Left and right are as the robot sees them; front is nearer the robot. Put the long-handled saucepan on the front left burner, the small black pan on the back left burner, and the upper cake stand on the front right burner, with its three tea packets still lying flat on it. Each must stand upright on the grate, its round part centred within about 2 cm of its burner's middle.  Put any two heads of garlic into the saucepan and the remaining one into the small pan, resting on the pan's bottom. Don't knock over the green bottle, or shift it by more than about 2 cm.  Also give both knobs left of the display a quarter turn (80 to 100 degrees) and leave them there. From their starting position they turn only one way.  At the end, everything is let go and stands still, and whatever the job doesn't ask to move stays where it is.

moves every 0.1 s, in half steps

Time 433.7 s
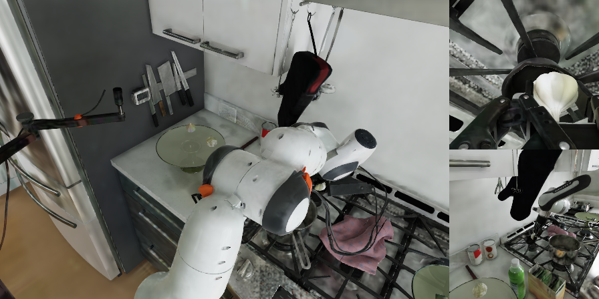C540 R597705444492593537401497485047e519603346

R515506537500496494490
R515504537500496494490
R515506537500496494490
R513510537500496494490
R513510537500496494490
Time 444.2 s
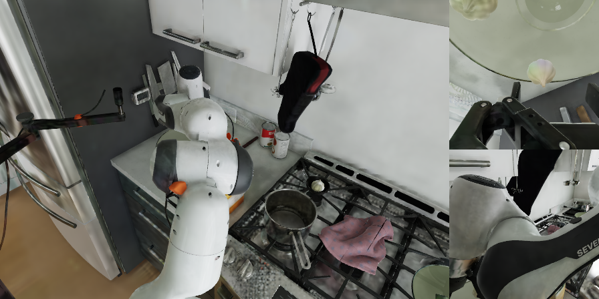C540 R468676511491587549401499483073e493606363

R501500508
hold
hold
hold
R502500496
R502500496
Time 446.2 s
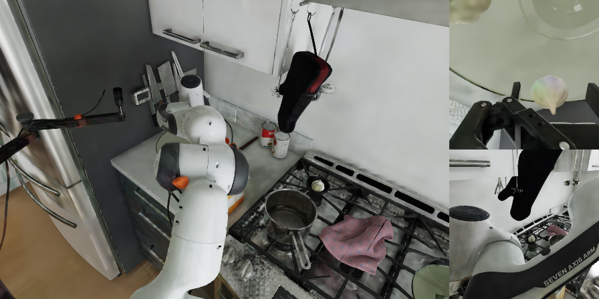C540 R468691518491588547402500482073e492616372

R493518536506502500500
R493516534506502502500
R496510530506504502500
R496510528506504502500
R496512528506504502500
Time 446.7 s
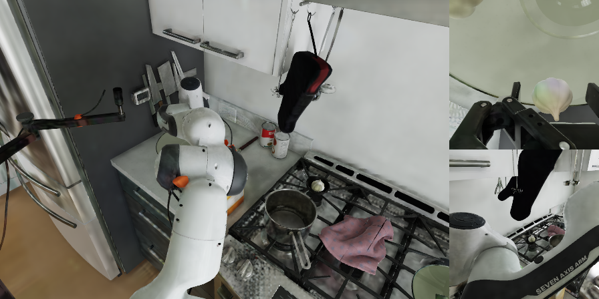C540 R468693520492588547402500482073e492619374

R496512528506504502500
R496510526506504502500
R496506524506504502500
R496502522506504502500
R496500520506504502500
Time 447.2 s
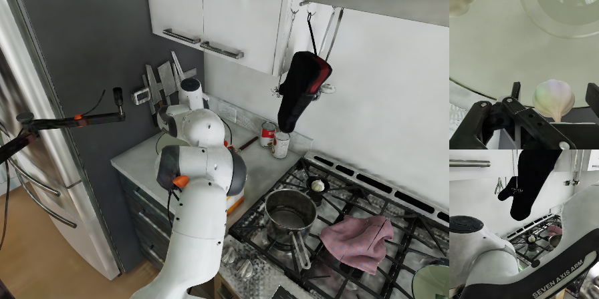C540 R467695521492588547402500482073e491621375

R497500518506504502460
R499500518506504502460
R499502514504504502460
R499502510504502502460
R500500506502502502460
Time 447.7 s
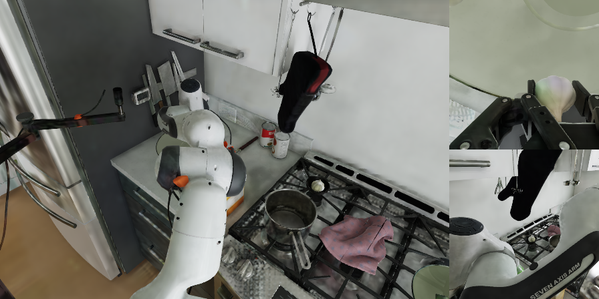C540 R467695524491587549401500483044e491622376

R500500502500500500460
R500500500500500500460
R500500498500500500460
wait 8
R501460484
R504418472
R514388445
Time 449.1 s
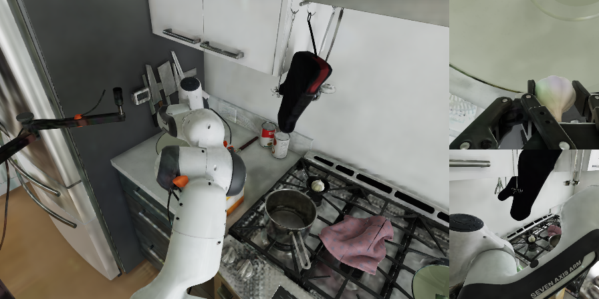C540 R467690524492585551401500483044e491620375

R522374417496502500490
R531404390492504501490
R534436374490504501490
R534468370490504503490
R534484370490504503490
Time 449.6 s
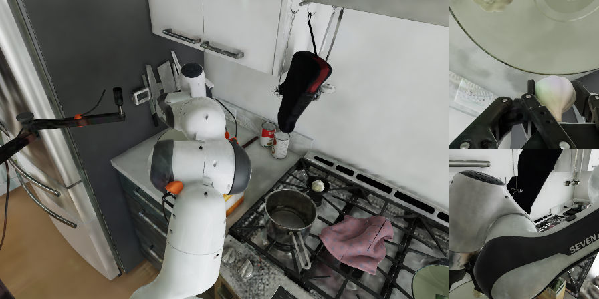C540 R474674512495586551401501488044e492605362

R532486372492504501490
R532484376494504502490
R530480376
R530478376498502502490
R531478380498502502490
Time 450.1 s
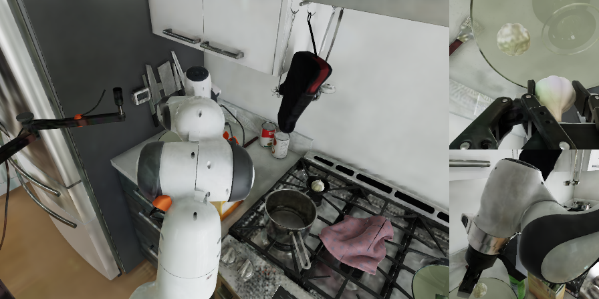C540 R480671497496587549400500493044e491595348

R531478380498502500490
R531478380498502500490
R529480384498502500490
R531480384498502500490
R533480384498502500490
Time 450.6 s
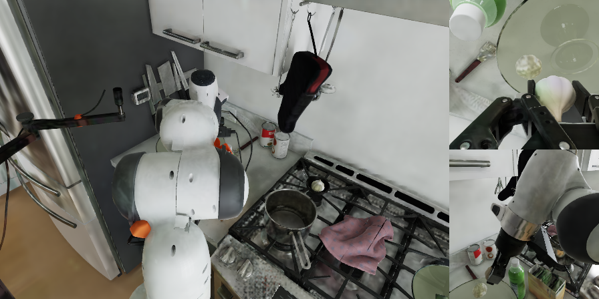C540 R488667478498587548400499498044e486588331

R535480386498504500490
R537480387
R539482387498502498490
R537486387496502500490
R541490387494502500490
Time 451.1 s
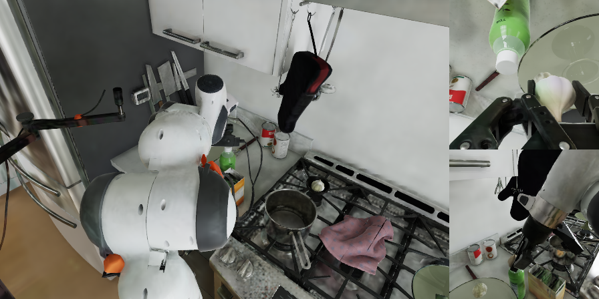C540 R496663462501587549400500502044e481585316

R545494389494502500490
R544496395494502502490
R548500399494502502490
R552504402494502502490
R551506406494500502490
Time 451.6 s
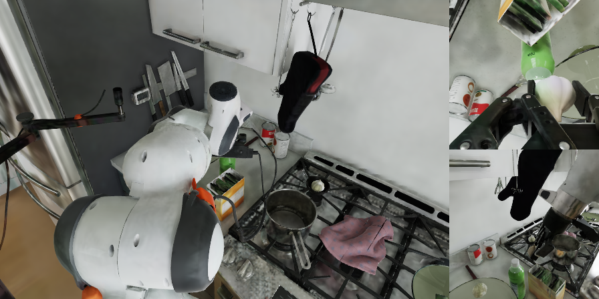C540 R508663447504589546400501508044e477585304

R555510412492500503490
R557512416492500503490
R556514422492500503490
R558518424492498503490
R560520426492498503490
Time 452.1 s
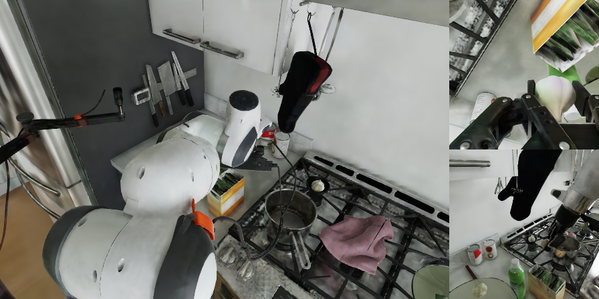C540 R522665434506590542401501511044e475586298

R558518430494498504490
R560518430494498504490
R559518432494498504490
R557518432492498503490
R557518432492498503490
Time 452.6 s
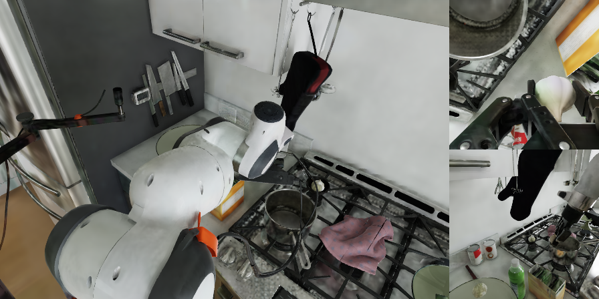C540 R536669423506592539401500515044e475586296

R559518432492498503490
R559516434492498503490
R563518435492498501490
R565518435492498501490
R565520435490498501490
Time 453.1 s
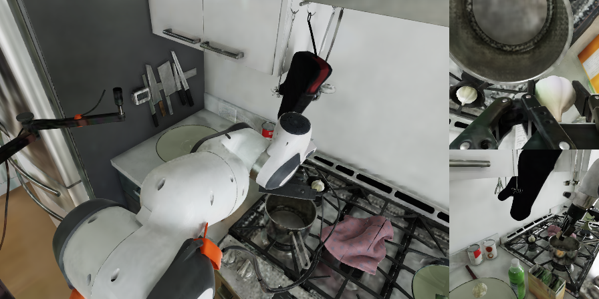C540 R550673412506593536402499518044e476586296

R565532441490498501490
R564546449490496501490
R557552458490496501490
R539568483492496499490
R526580506494494498490
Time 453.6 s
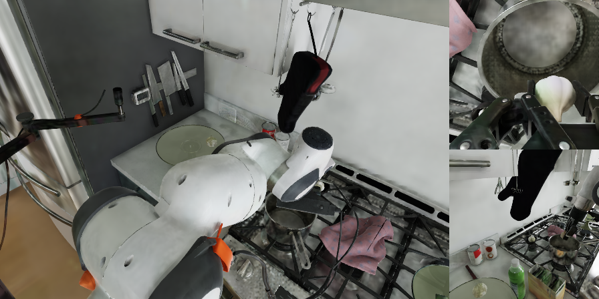C540 R560681404506595532402499521044e480585300

R515586519496494498490
R508590527498494498490
R504584530500492500490
R498568530500492500490
R496556530502494502490
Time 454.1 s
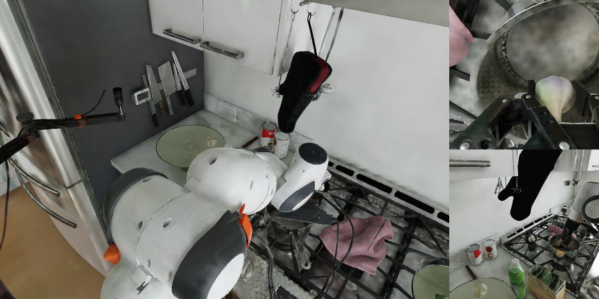C540 R563695406507595529402501520044e486584308

R494546528504494502490
R494538526504494502490
R494532524504494500490
R492526521504496500490
R492522519504496502490
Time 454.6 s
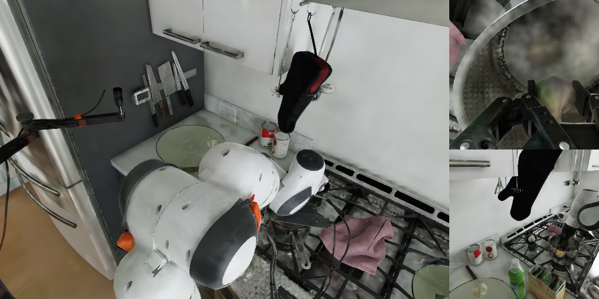C540 R564703409507595529402501520044e490585314

R491514515504496502490
R491514515504494502490
R493514515504494502490
R493516517504494502490
R493514517
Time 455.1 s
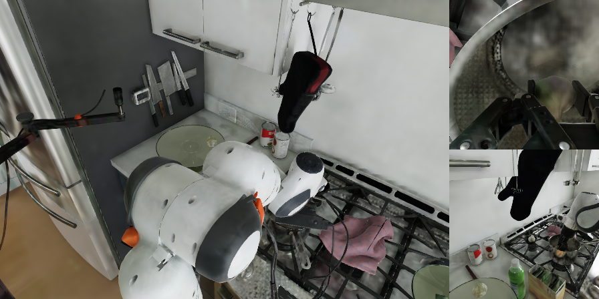C540 R564706410506595529402500520044e492585316

R493510515
R493504513
R493500513
R493498513
R493498513
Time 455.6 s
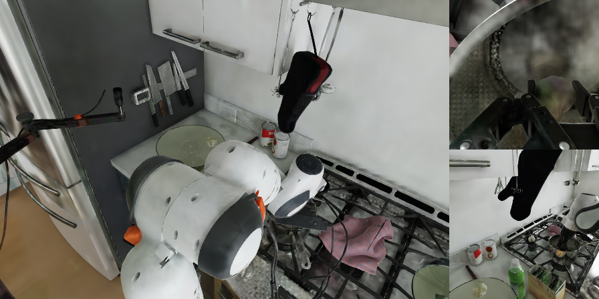C540 R563707410506595530402500519044e492585317

R495500512
R497500510
R500500506
hold
hold
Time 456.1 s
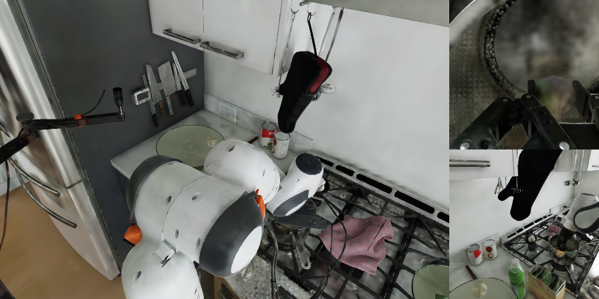C540 R562707412505595531402499517044e492585317

hold
hold
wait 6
R502500498500502500514
R502500498500502500512
R500500498500500500512
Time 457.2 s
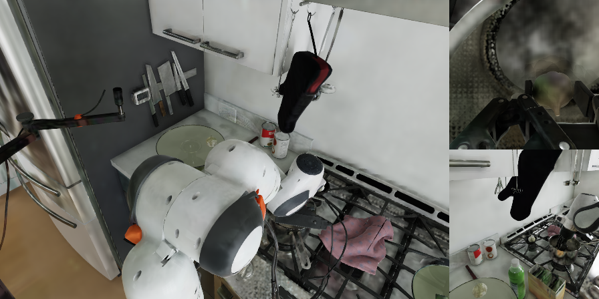C540 R563707412505595531402499518053e493585318

R500500500500500500506
hold
hold
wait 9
R497460486
R494420473
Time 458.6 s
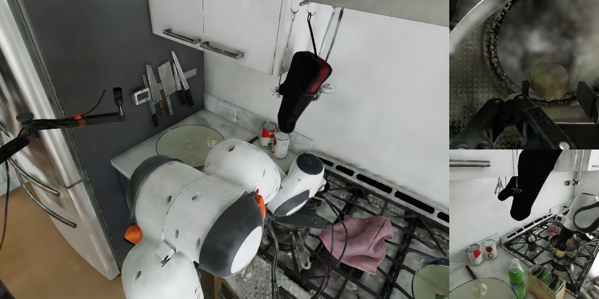C540 R563707412505595531402500518056e492585317

R489384459
R484360447
R472354450
R461360457496504498500
R447398488496506498500
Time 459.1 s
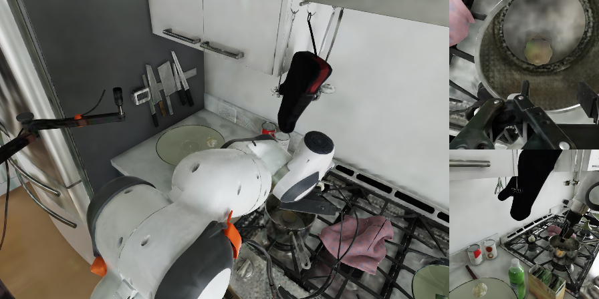C540 R562684408504594534401499517056e482584304

R437434515496506498500
R436466529494506498500
R437484541494508500505
R436488547494508500505
R440486549494508500500
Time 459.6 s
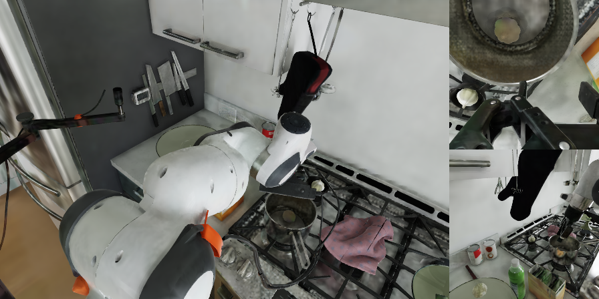C540 R548674416506594535402499520060e476585300

R440484555496508498500
R441484560496508498500
R445486558496506498500
R445486562498506498500
R447486564498508498500
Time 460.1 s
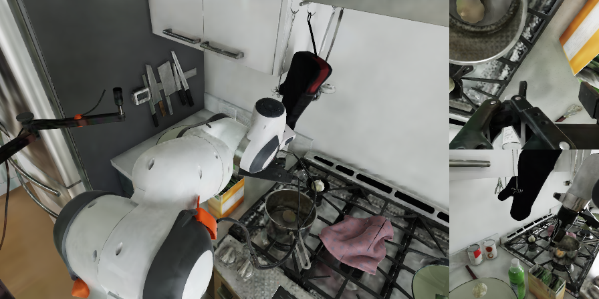C540 R535671427507593535403499523060e475585303

R449488564498508498500
R449486566498508496506
R446486570500508496506
R449486568500508496500
R447486568500508496500
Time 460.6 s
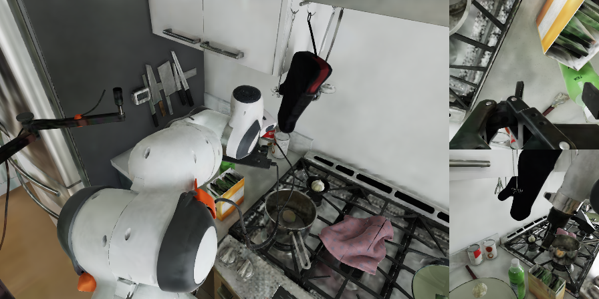C540 R523668439508593536403499526067e475585307

R446486570500508496500
R449486568500508496500
R448484572500508496505
R448484572500508496505
R450484570500508498500
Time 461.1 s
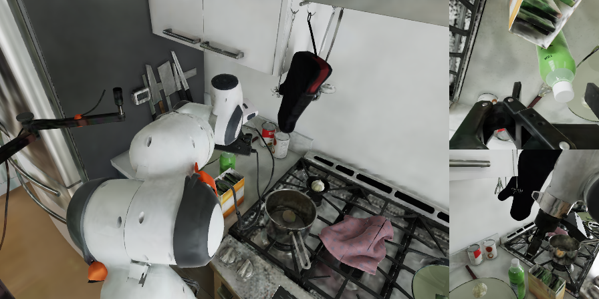C540 R512665452510592537404499528072e477585313

R448486572500508498500
R448488574500508498500
R450490570500510496500
R450494574498510496500
R450498576498510496500
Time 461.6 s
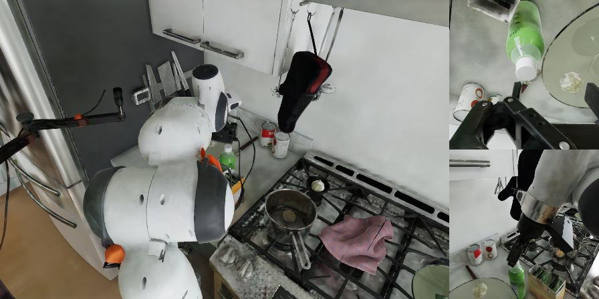C540 R500662465512591539405499531072e481586322

R452502575498510498500
R458516577496510498500
R464528577496512498500
R468534574496512498500
R480528557496510498500
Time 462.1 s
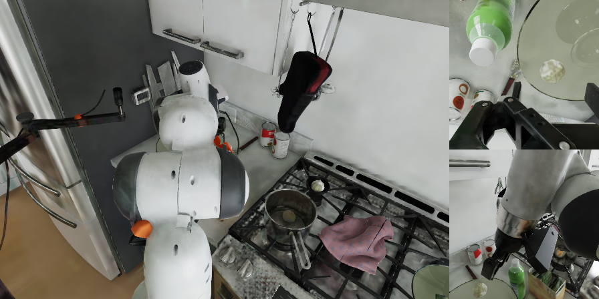C540 R491666478513591540407498536072e487589334

R488528547496508498500
R495526538496508496500
R498526532496508496500
R498524528496508494500
R500522524496508494500
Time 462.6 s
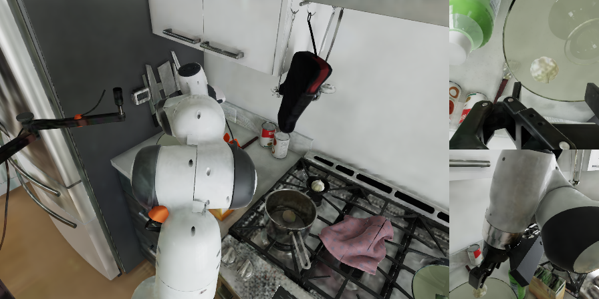C540 R489670484512591539407497538072e491592341

R500518520496508494500
R503516516496506494500
R505514516496506494500
R505514514497506492500
R505514512497506492500
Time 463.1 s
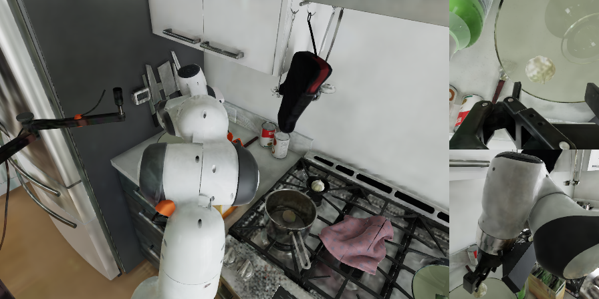C540 R488673487512591539408496539072e493594345

R505510508497506492500
R508506505497506492500
R510504501497506492500
R510502501497506492500
R510502499497504492500
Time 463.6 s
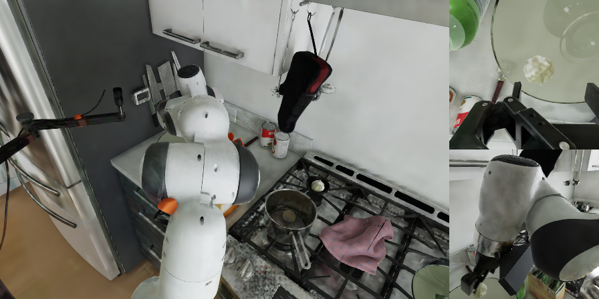C540 R488674488513591539408496540072e493595346

R510502499497504492500
R506502498497504492500
R504502500
hold
hold
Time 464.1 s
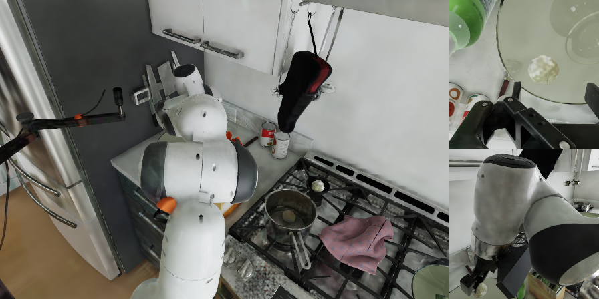C540 R488674488517591537409500542072e493595347

hold
hold
hold
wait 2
R503526512
R508552525
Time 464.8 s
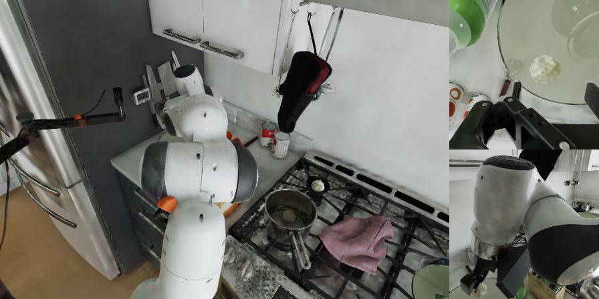C540 R489676489518591536409501542072e493596348

R510560529
R509566537
R507560539504498504500
R505550537506498504500
R503540534506498502500
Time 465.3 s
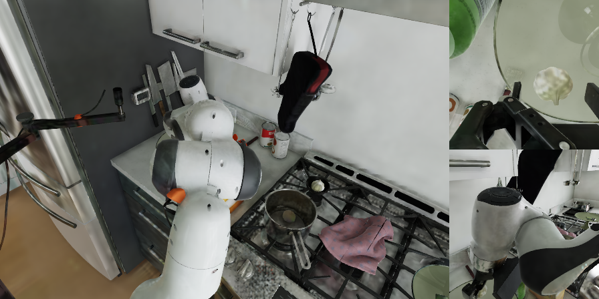C540 R492687492518592535409502542072e496600354

R502532528506500502500
R498524526506500502500
R498518522506500502500
R498516520
R499510518
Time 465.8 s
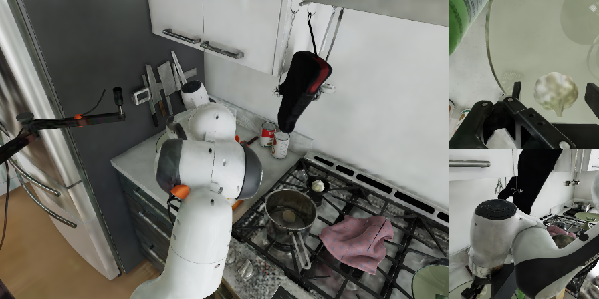C540 R492693495517592535409501542072e497603358

R499510516
R499512516
R501512516
R499508516
R499504514
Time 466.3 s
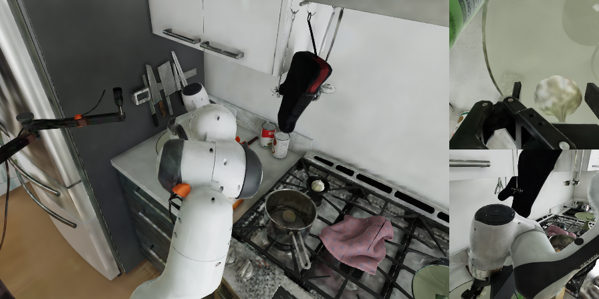C540 R493695496518592535409501542072e497604360

R497500512
R497496510
R497496510506498502460
R497496510506498502460
R498498506504500500460
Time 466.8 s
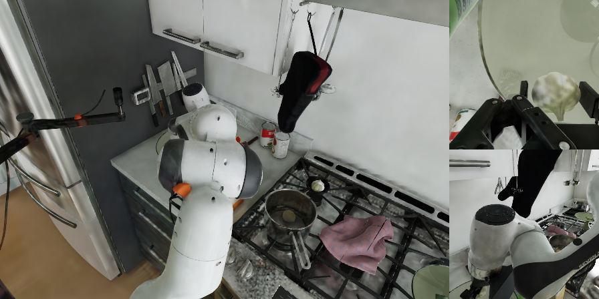C540 R493695497517592537409500541053e497604360

R498500502502500500460
R498502500500500500460
R498502498500500500460
R498502498500500500460
R498502498500500500460
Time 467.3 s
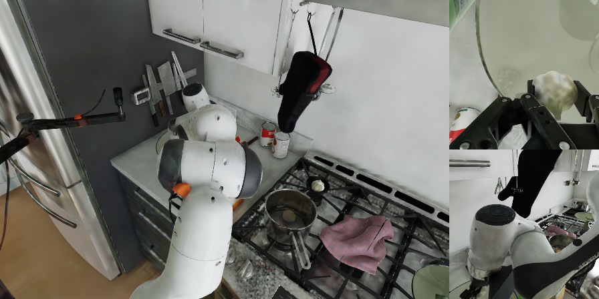C540 R493695498517591537409500541044e497604359

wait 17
R497458492
R495416486
R492376477
R492346471
R498346446498496500490
R504358426498490500490
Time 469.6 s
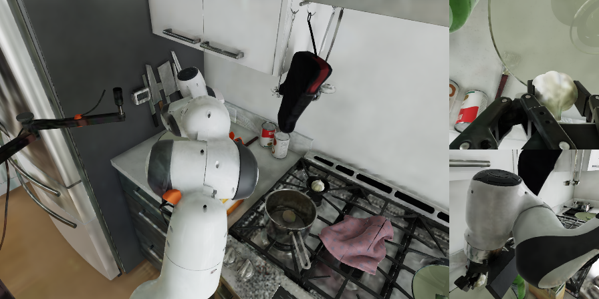C540 R491676494518590539409499542044e493598352

R513400407498486500490
R522438391498486500490
R525466388498486500490
R525476390500484500490
R523476389502484498490
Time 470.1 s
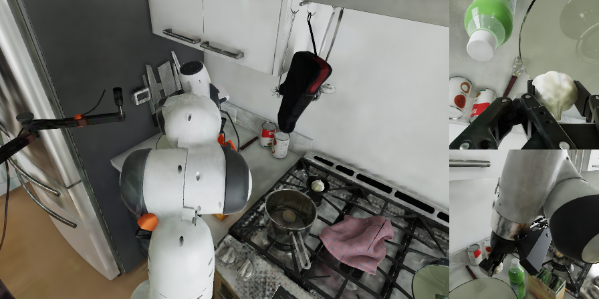C540 R494667478515591539407499536044e488589334

R520474393504484498490
R524472394506484496490
R528470394506484496490
R530472398504484496490
R536474400504486498490
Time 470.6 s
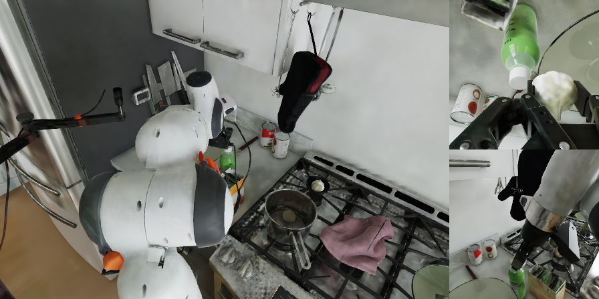C540 R499665460513590541405500530044e480585317

R538476405502486498490
R535480410502484500490
R539484417500486500490
R540488421498486502490
R540490425496486502490
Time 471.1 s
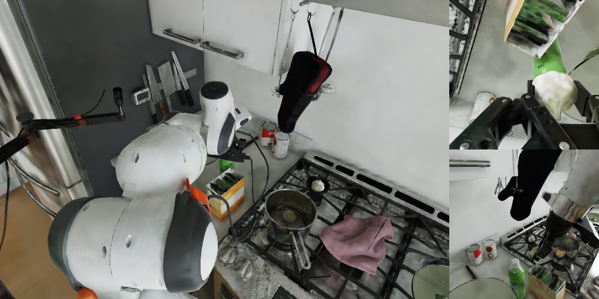C540 R509665443512591541403501526044e475585304

R544494427494488504490
R547494431492488505490
R549496438490488505490
R551496442490488505490
R555498444490490505490
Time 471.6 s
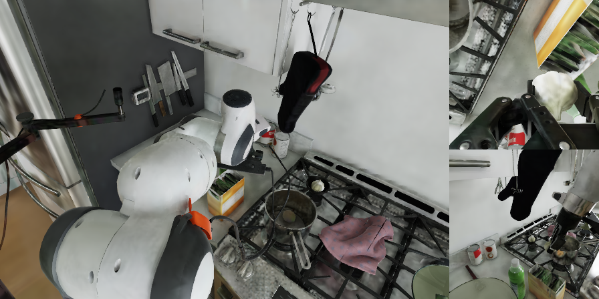C540 R520668431510593535403501524044e474586298

R556498446490490505490
R560498447490490505490
R564498447488490505490
R564498447488492505490
R568498447488492503490
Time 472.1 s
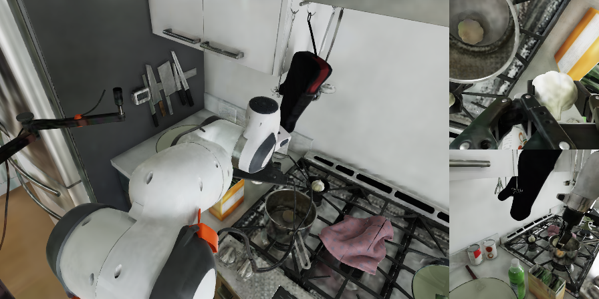C540 R533671420507596528403500523044e476586297

R570498447488490503490
R572498449488490501490
R576500450486490501490
R580502450486490501490
R580502452486490501490
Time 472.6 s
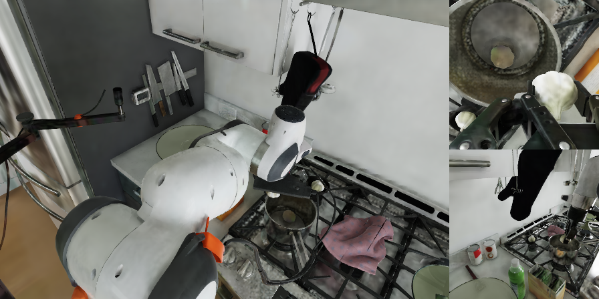C540 R546675407504598521403499522044e477585297

R580506454482490503490
R582512456480490502490
R577514462480490502490
R560536477474492504490
R543554489469492506490
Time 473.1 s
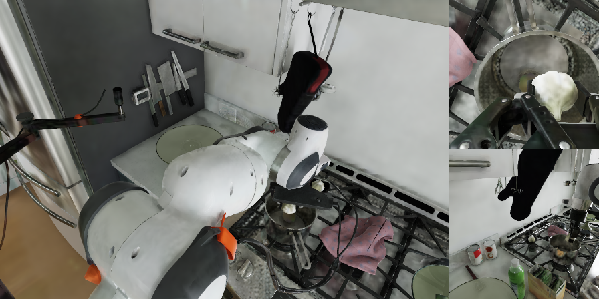C540 R557683397502600509402499522044e481585302

R530562500469492506490
R523568510476492504490
R521562514484494503490
R519546516492496499490
R521534518
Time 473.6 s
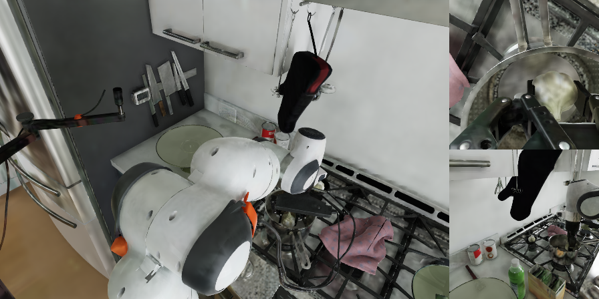C540 R558697395498600497402498519044e488585312

R519528516
R517524513
R515520513
R515514513
R517510513
